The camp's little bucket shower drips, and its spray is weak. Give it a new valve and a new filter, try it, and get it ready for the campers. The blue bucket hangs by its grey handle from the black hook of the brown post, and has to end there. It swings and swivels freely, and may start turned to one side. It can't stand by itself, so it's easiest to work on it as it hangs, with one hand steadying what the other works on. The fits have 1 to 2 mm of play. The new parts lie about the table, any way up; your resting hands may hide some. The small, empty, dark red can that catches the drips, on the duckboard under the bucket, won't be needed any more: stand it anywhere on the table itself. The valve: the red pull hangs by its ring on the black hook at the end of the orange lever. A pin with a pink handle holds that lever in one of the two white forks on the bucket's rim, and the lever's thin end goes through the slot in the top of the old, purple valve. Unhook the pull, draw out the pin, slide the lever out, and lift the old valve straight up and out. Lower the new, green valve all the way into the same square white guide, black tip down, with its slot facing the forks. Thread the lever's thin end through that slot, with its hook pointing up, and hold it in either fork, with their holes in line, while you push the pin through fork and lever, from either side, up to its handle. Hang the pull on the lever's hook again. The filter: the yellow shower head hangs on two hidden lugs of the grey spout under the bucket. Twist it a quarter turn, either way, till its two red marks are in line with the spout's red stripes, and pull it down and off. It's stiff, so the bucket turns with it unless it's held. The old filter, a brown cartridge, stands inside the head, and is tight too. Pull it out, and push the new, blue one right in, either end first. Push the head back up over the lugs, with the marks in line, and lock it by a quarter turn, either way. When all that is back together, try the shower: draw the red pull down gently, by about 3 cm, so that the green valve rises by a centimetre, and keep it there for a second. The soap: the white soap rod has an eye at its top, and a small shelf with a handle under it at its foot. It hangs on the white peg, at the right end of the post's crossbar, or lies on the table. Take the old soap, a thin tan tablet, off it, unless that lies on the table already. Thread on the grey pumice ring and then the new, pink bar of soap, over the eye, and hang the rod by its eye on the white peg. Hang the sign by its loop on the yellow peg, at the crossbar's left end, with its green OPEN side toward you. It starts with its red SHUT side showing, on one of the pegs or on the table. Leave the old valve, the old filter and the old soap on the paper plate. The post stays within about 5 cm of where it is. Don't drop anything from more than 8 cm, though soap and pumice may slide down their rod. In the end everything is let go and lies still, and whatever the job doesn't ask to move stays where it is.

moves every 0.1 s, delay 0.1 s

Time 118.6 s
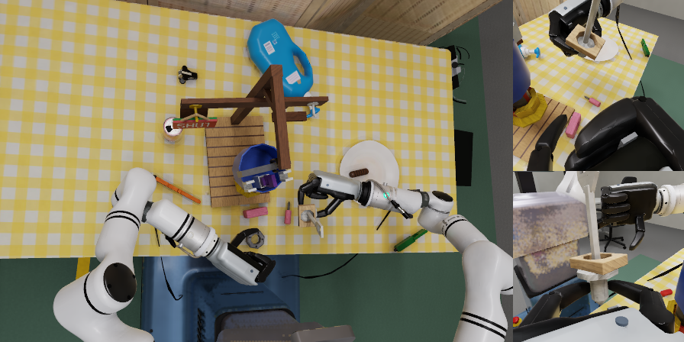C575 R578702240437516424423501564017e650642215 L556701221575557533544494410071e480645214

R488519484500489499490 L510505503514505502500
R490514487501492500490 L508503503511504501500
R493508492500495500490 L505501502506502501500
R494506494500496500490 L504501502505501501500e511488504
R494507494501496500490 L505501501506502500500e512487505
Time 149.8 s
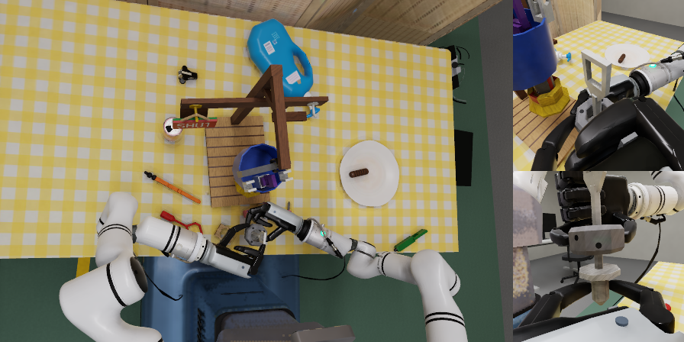C575 R552724227418486444443504582016e644673207 L553711227569547556562502422048e483647215

L500500500500500500533
L500500500500500500521
L500500500500500500507
hold
hold
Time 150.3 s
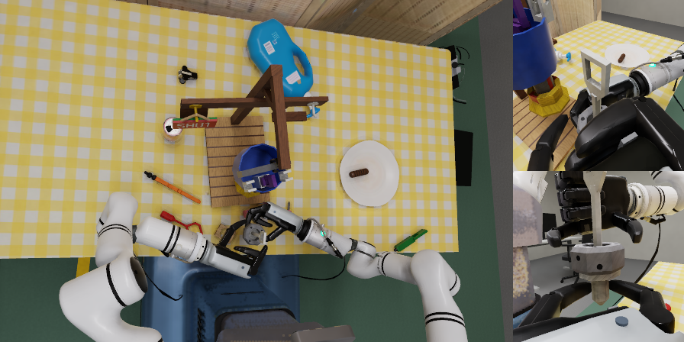C575 R552724227418486444443504582016e644673206 L553711227569547556562502422069e483647215

hold
R502508511501503502490
R505517523502505504490
R516511510502507501490
R524499492502508499490
R526489483499507499490 L491495493498499501500
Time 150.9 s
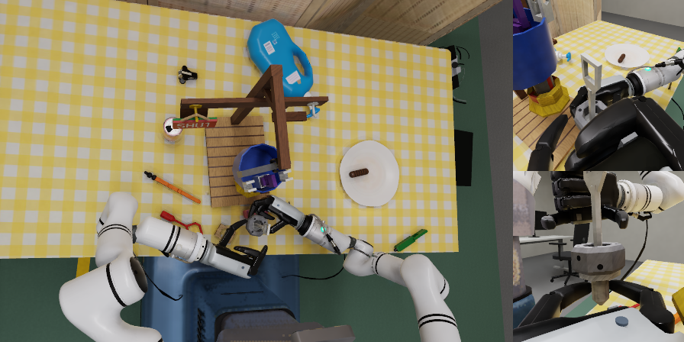C575 R556728232414485450450501586016e643678203 L553711227569547556562502422070e483646215

R524487480498506498490 L482491486497497501500
R523484478498506498490 L487501492493491503500
R524484478498507498490 L498512502489486505500
R524482480498508500490 L505517507488485505500
R524480482498509501490 L507519508488485505500
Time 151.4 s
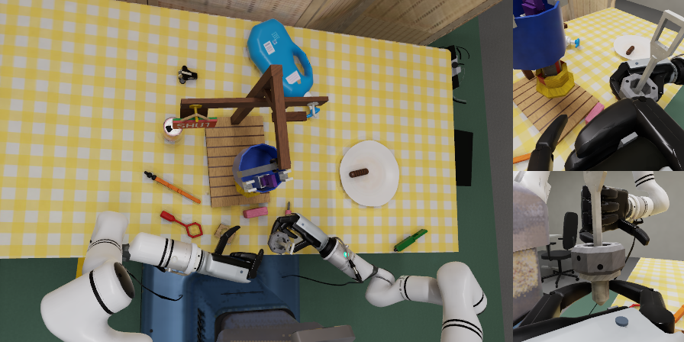C575 R568721222409488461460503592016e660670197 L550712225559556558573495431070e479642214

R522479484498511501490 L508520508488485505500
R521478486499512502490 L509520508488485505500
R513487492499508502490 L509520508488485505500
R504496498499503501490 L509519508488485504500
L510519507488485504500
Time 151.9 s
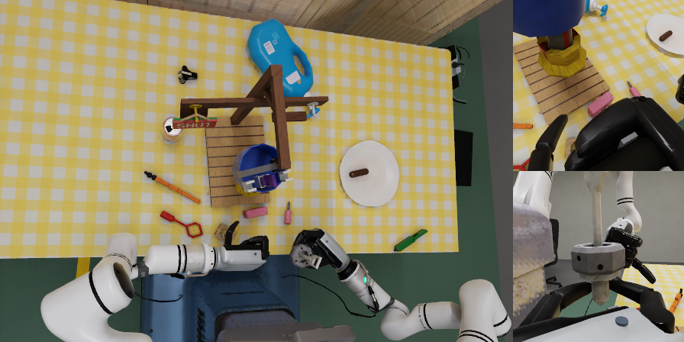C575 R577712216404486475475504597016e669667188 L554722229537573558589490455070e479643214

L510520507488485505500
L510520507488485505500
L511519507488485504500
L511519507488486504500
L511519507487486504500
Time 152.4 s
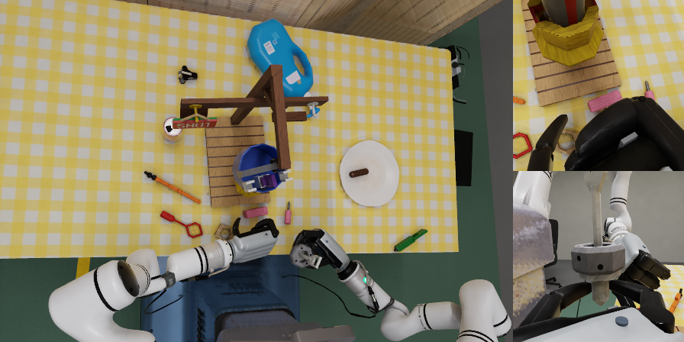C575 R577712216404486476475504597016e669667188 L559733234514587546599491487070e481646214

L510517506489487504500
L509514504491489503500
L508512503492491503500
L505506502495495502500
L504505501496496501500
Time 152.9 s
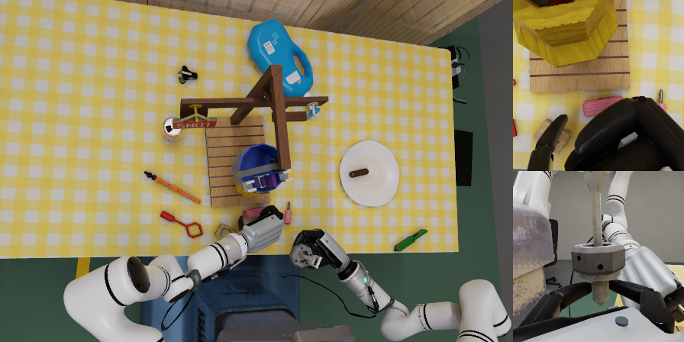C575 R577712216404486476475504597016e669667188 L562739237503594535600495505070e484649215

L504506502496496501500
L505506502496496501500
L504505503497496502500
L504506503497495502500
L505506501496495501500
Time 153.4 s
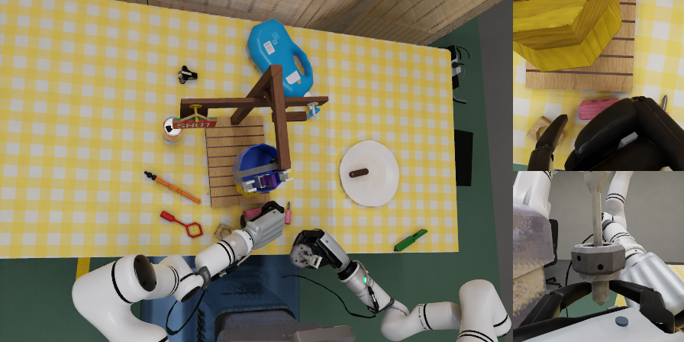C575 R577712216404486476475504597016e669667188 L563742239498596529599498514070e486649216

L503504500497497500500
hold
hold
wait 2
L501507501500500500512
L500512501500500501512
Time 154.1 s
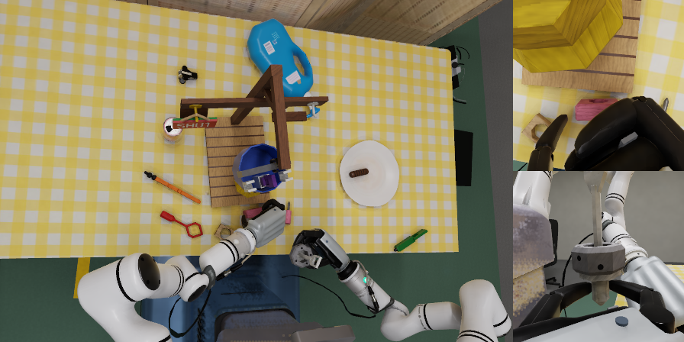C575 R577712216404486476475504597016e669667188 L564744239497597526599499517072e488651216

L499514500500500501507
L499509500
L499507500
L499507500
L498509500
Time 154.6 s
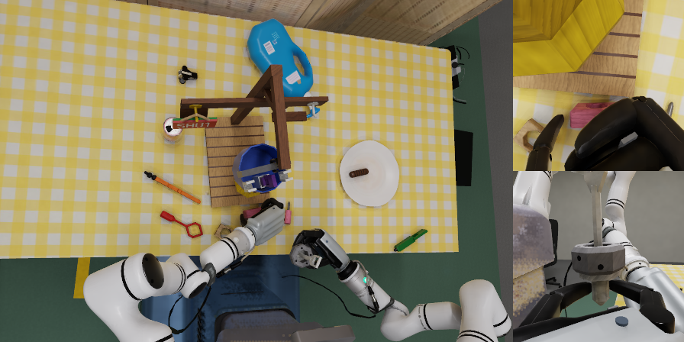C575 R577712216404486476475504597016e669667188 L565748240496596526598499517078e489654216

L498509500
L498509500
L498508499
L498505499
L499502499
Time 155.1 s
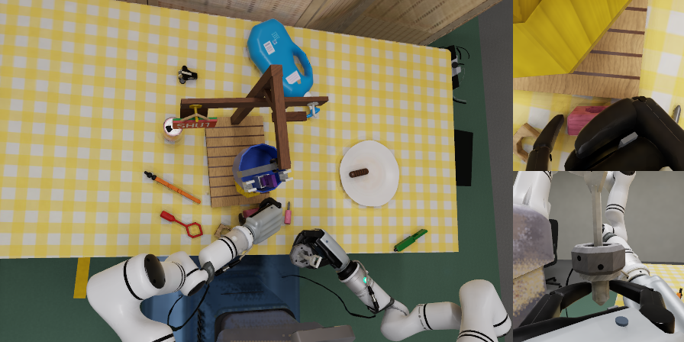C575 R577712216404486476475504597016e669667188 L564752240496597526598499517078e490657215

hold
hold
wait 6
L500501500500500500460
L500500500500500500460
L499500500500500500460
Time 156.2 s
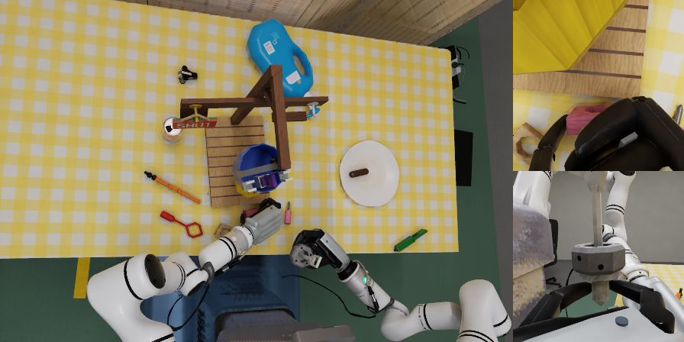C575 R577712216404486476475504597016e669667188 L564752240496597526599500517061e490657215

L499500500500500500460
L499500501500500500460
L498485500502500500490
L496470499505501500490
L493468497511503497490
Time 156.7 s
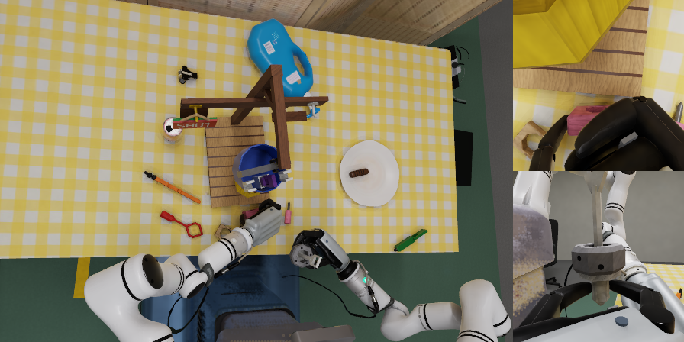C575 R577712216404486476475504597016e669667188 L563747239495596529599500516061e487656214

L489474495516504497490
L484483491517504497490
L485483491517504496490
L485485491518505497490
L486485492518505497490e489513489
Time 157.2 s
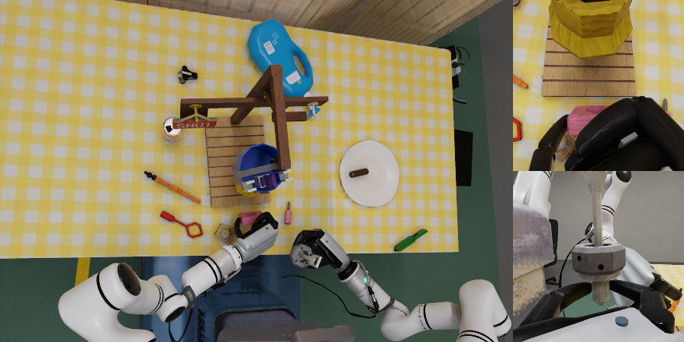C575 R577712216404486476475504597016e669667188 L558737236502584555600493507061e480657211

L486485492518504497490
L487483492518504497490
L488482492517505497490
L488481493518505497490
L490478494519505497490
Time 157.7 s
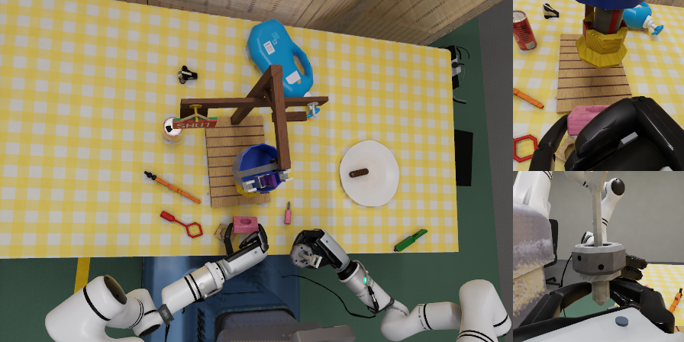C575 R577712216404486476475504597016e669667188 L551729231511561579599489494061e474663205

L492476494518505497490
L494473496518505497490
L495471497518506497490
L497467498518506496490
L499464499518506496490
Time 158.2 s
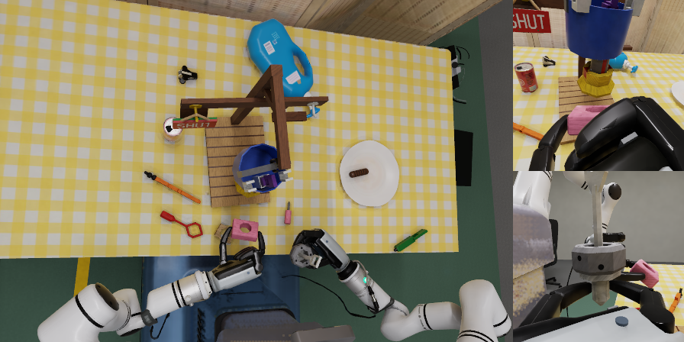C575 R577712216404486476475504597016e669667188 L548715229522531592597489481061e472664202

L503459501518506496490
L507453503519506496490
L509450503519506496490
L509450503518506496490
L508463502516505496490
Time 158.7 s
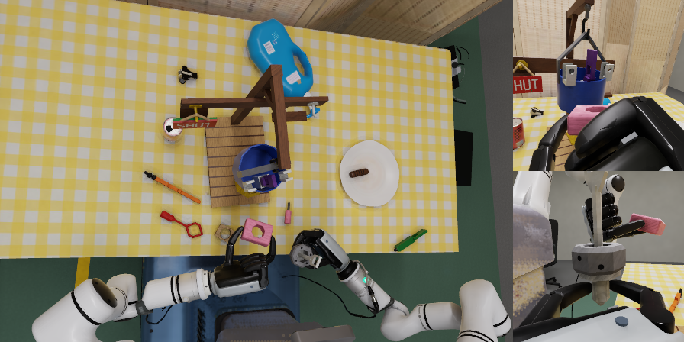C575 R577712216404486476475504597016e669667188 L551694229533499594594492467061e472658205

L507476501514505497490
L505490500508503499490
L502495500
L501498500
L501498500
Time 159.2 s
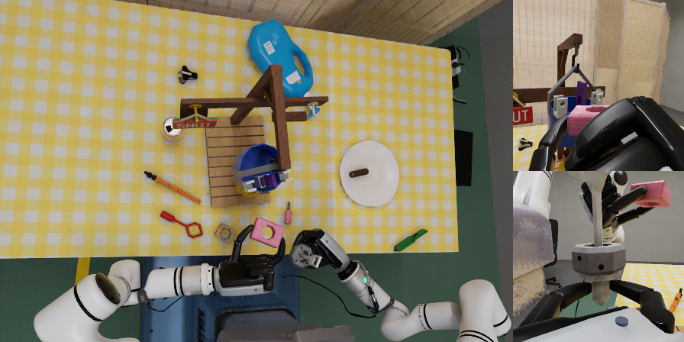C575 R577712216404486476475504597016e669667188 L553686229537484591592495462061e473655207

L501498500
L501498500
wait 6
R494512505496497499490
R488525510492494497490
R487525511493494496490
R486523511493494497490
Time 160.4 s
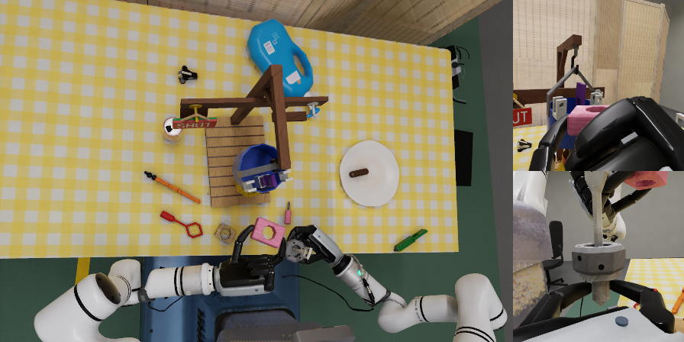C575 R574718218405486472470512595016e666667192 L553685229537483591592495461061e473655208

R483526513492493497490
R486523511494493497490
R480514510496492500490
R474509510498491502490
R474505509499491502490
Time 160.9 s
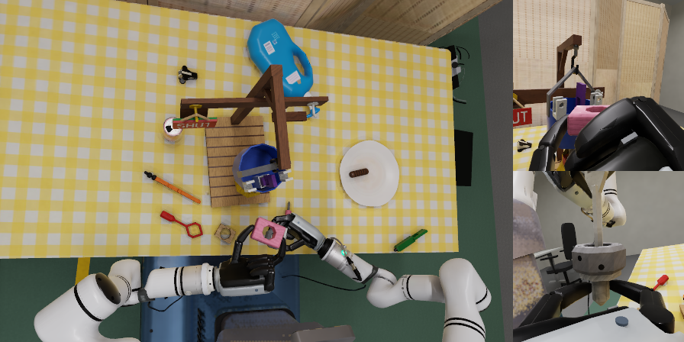C575 R564728224410483461458524588016e656668202 L553685229537483591592495461061e473655208

R480499506501493502490
R484494503503495502490
R487493501503496503490
R490494502502497503490
R492495502502498502490
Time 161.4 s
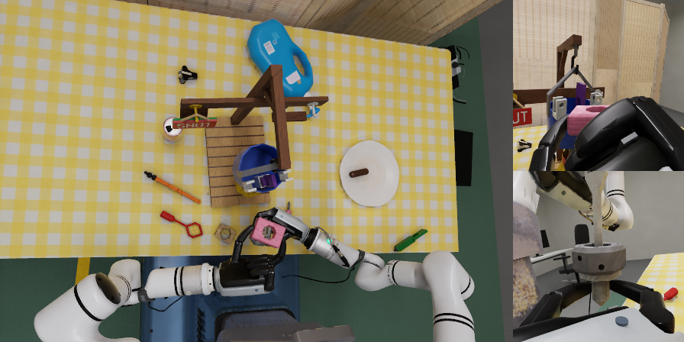C575 R556727225414481453450521584016e649670206 L553685229537483591592495461061e473655208

R493495501502498502490
R493495501501498502490
R493495502501498502490
R493495502502498502490
R495497501
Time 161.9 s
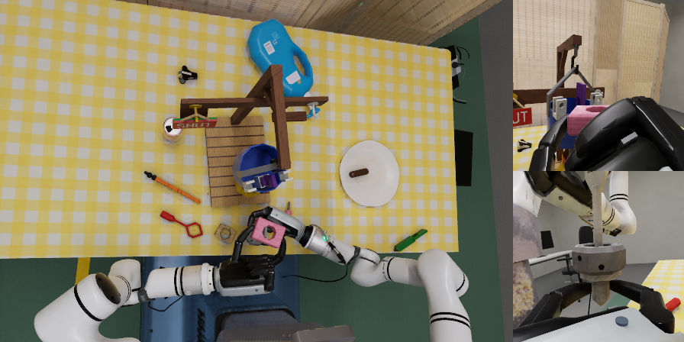C575 R553725226416479450447517583016e647670207 L553685229537483591592495461061e473655208

R498498500
hold
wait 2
L500502500505500499490
L500503499511499499490
L500505499512499499490
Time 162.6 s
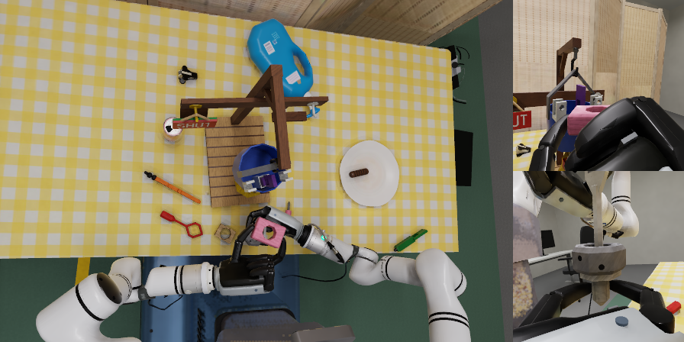C575 R552725226416478449446516583016e646671207 L553685229537478590592497461061e474657207

L499505499512499498490
L499505499510499498490
L500507499506499499490
L500507500
L500507501
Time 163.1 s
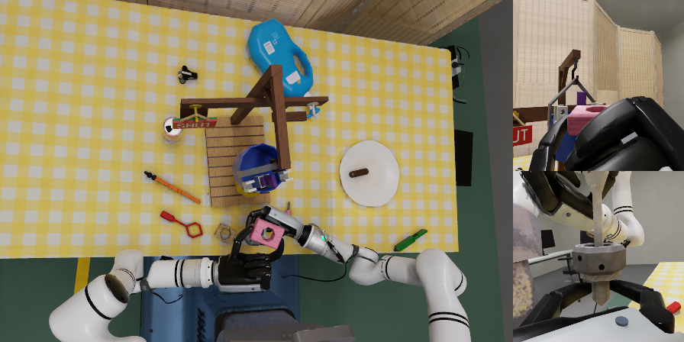C575 R552724226416478449446516583016e646670207 L553688229535462585593502462061e476663206

L500506502497500500490
L500506501493500501490
L500506500490500502490
L500507500489500502490
L500507500489500502490
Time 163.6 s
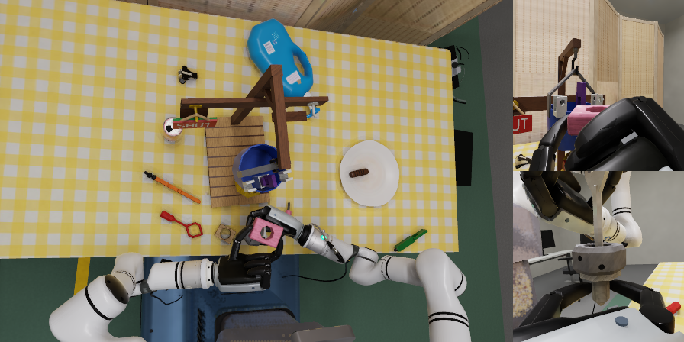C575 R552724226416478449446516583016e646670207 L553690229536471589593499462061e475664205

L500507499488501502490
L499504500493501502490
L499502500
L500502500
L500502500
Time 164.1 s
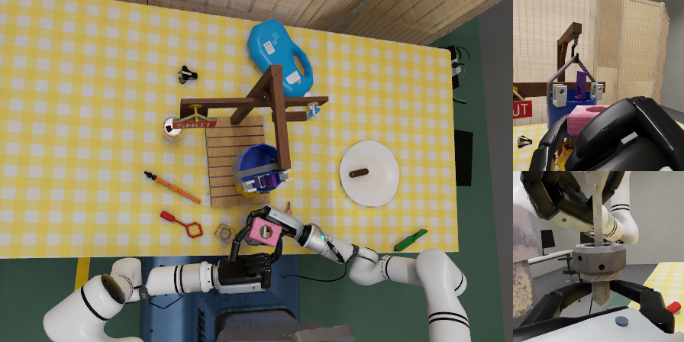C575 R552724226416478449446516583016e646670207 L553692229537482591592496462061e474662206

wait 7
L500510498
L500519497
L501522496
L501518497
L500515497
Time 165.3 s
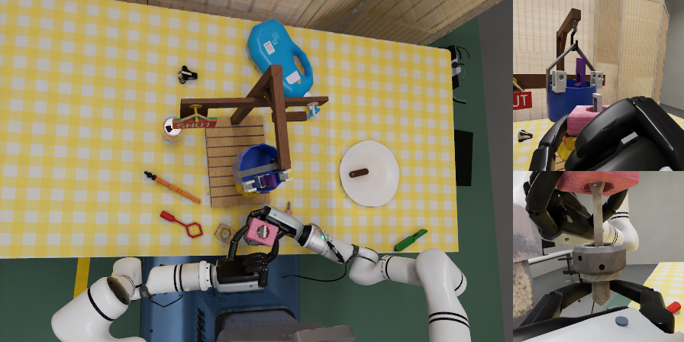C575 R552724226416478449446516583016e646670207 L553699229537483591592497462061e476667204

L500508498
L500507498
L500507498
L500508498
L500507498
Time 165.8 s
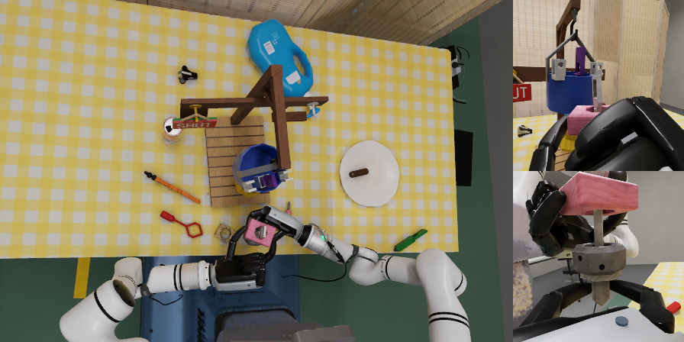C575 R552724226416478449446516583016e646670207 L553704228537482591592496462061e478672201

L500507498
L500507498
L500505498
L500502498
hold
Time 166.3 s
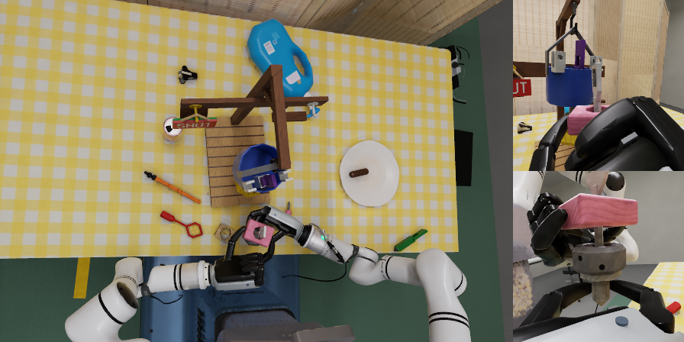C575 R552724226416478449446516583016e646670207 L553707228537482591592496462061e479675200

hold
hold
L500500499499499499526
L500500500499499499526
L500500500500500500520
L500499501500500500505
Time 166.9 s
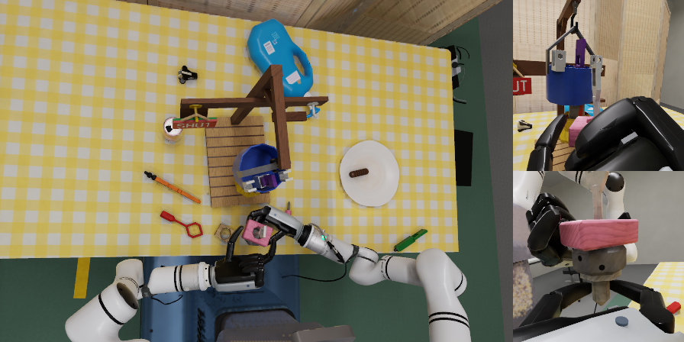C575 R552724226416479449446516582016e646670207 L553707227537483591592495462074e478675199

L500499501
L500500500
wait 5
R510501511500505499490 L492503490501500501500
R521502521499511498490 L484506479501501503500
R524502524499513498490 L480508498502502508500
R520501520499511499490 L481507522504503511500
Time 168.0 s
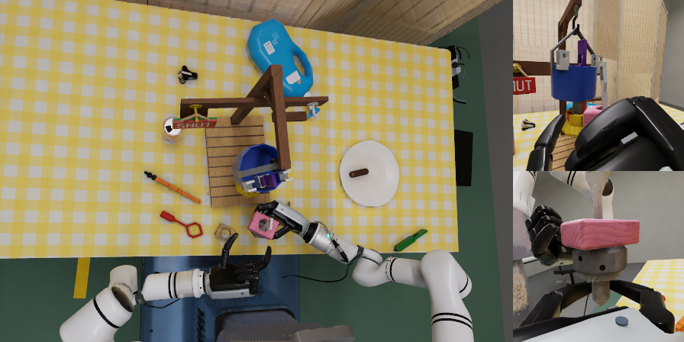C575 R557725231412480457454517587016e649670206 L550708223538483591592499461074e477674199

R517501517499509499490 L482505532506503512500
R517501517499509498490 L483504531505503512500
R517502518499509498490 L483503532505503513500
R517502518499509499490 L484503533506503513500
R517502518500510499490 L484504534506503513500
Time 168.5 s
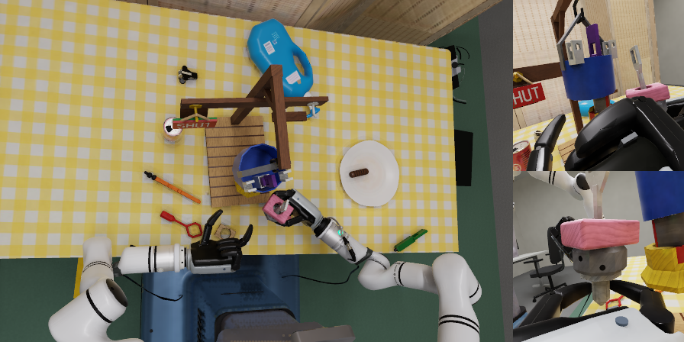C575 R566725241406483472469518593016e654669204 L541711237546487588588520456074e475666203

R517502519500510498490 L483503533506503513500
R515501519500509498490 L484501530506503512500
R516501520500510498490 L484501529506502513500
R517502522499511498490 L483501530506502515500
R514502518499509499490 L487500524505502512500
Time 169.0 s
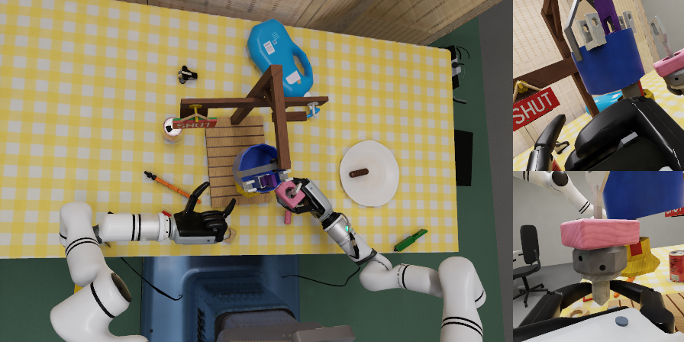C575 R575726252401487491488518598016e657669201 L531714254553493584577545455074e476662207

R512501519500510499490 L486498523507501513500
R513501523500512498490 L483498524507501517500
R512498525499514499490 L479495528508500519500
R510498524499514499490 L479494526508499519500
R507497523499514500490 L480493522508498519500
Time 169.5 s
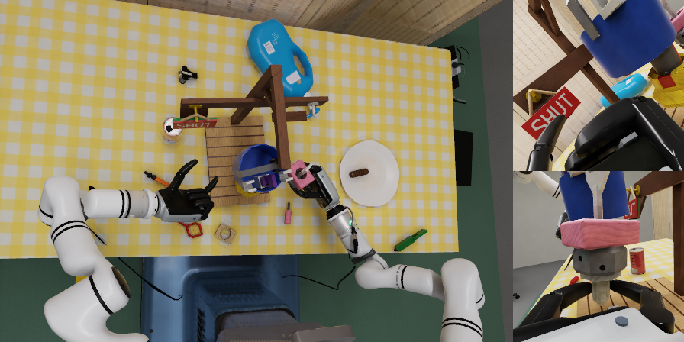C575 R580726263401491509507517598016e657670200 L523713265555498583562567460074e477652211

R506497523500514501490e494512496 L480491520508498519500
R503495522500514501490e491513497 L481490518507497518500
R503496522500514501490 L481489517508497518500
R501495522500514501490 L482488515508497518500
R500495521500514501490 L482488514508497519500
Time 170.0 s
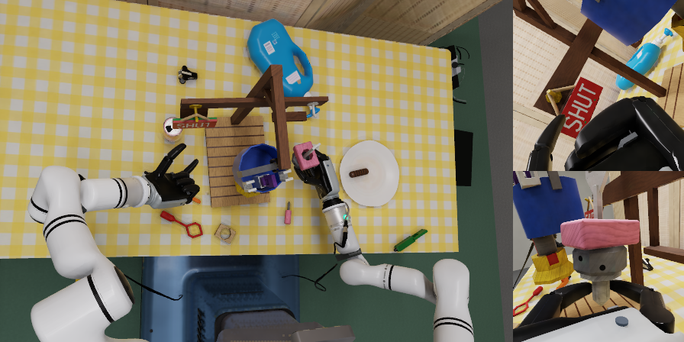C575 R583725274406492533531516594016e652675200 L513709274551505586538588472074e480629214

R501495520500513501490 L484489512508497517500
R501496517500510501490 L486491511507497514500
R500497514500508500490 L489493509505498511500
R500499509500505500490 L493495505503499506500
R499500507 L495495504503499505500
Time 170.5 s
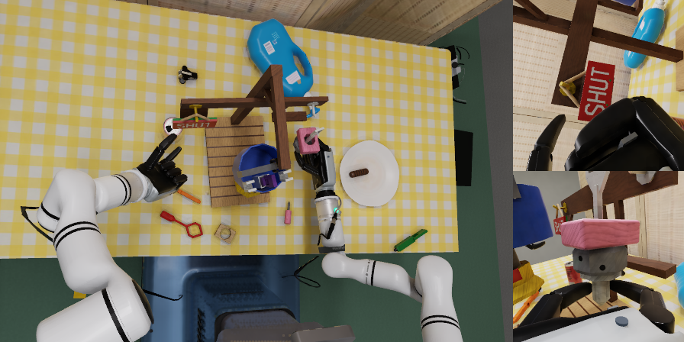C575 R583723283413492549548516587016e644679202 L506706279545508589516597483075e486614212

R500501507 L494496504503499506500
R499500507 L495495505503499506500
R499500506499501500490 L495496504503499506500
R499500506 L495496504503500506500
R499500507 L494496505503500506500
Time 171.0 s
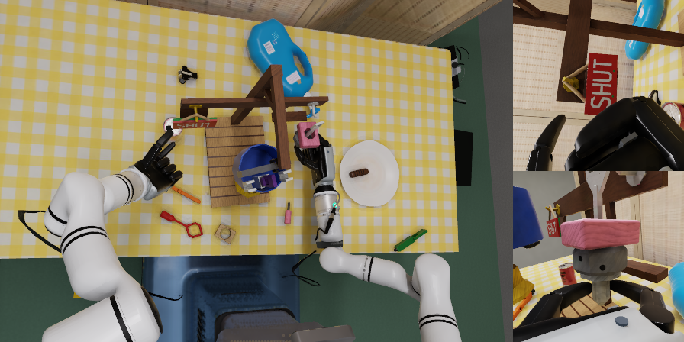C575 R583722287414492551549516585016e642678203 L503704280543509590506599488075e489610211

R499501504 L496497503502500504500
R499501501e496497505 L499498501
Re496497504
hold
hold
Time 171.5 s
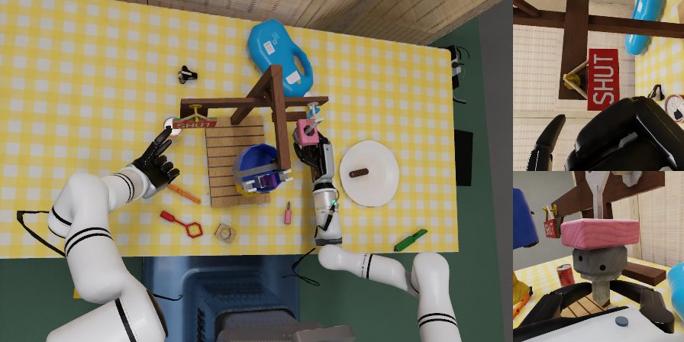C575 R583722288414492551549516585016e641677204 L502703281542509590502599489075e490608211

hold
hold
R499501504 L502502505500500500490
R498502508500501500490 L505504510500500500490
R497503509 L507505512
R496503508 L507506511
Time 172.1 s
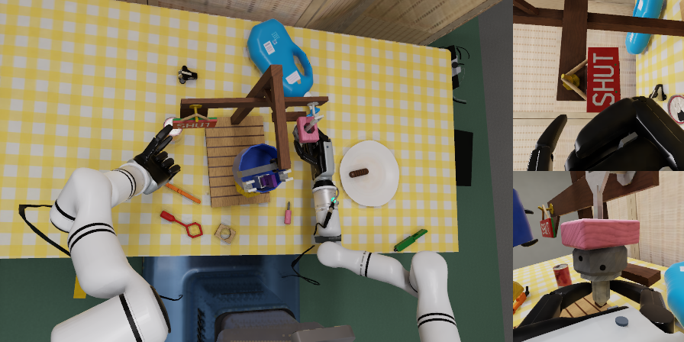C575 R583723290415493552550516585016e640677205 L503704284542509590502599490071e491610212

R498502506 L505504507
R498502504 L504504506
R499503504 L503504506
R498504504 L503504506
R498503503e493498504 L502503504
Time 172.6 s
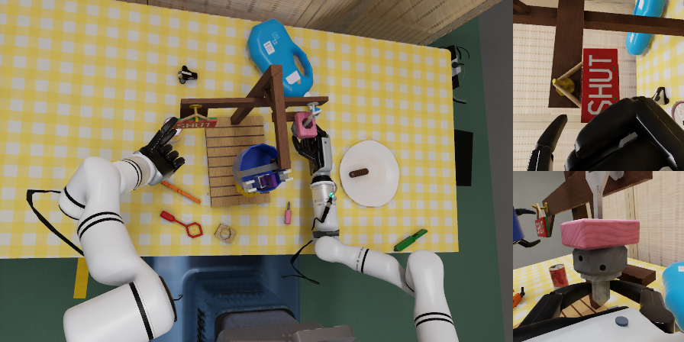C575 R582724293415493552550516585016e637678206 L506705288543509590502599490071e493613214

R498504502e492498504 L501502502
R499506502 L500502500
R500508501 L499502500
R498505499
R498502499
